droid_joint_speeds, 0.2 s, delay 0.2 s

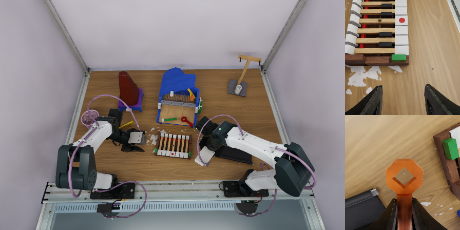R joints 44 78 49 -54 -2 -102, 165 -137 76, 6 10 -99, 55 83 12, 13. L joints -5 81 44 -56 45 94, 190 169 88, -10 -70 -71, -99 14 1, 43. Camera -146 26 968, 50 0 -87, -1 -100 -1

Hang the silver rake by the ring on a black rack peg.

[-0.55, -0.20, -0.06, 0.21, -0.33, 0.06, 1.00, 0.00, 0.00, 0.00, 0.00, 0.00, 0.00, 0.51]
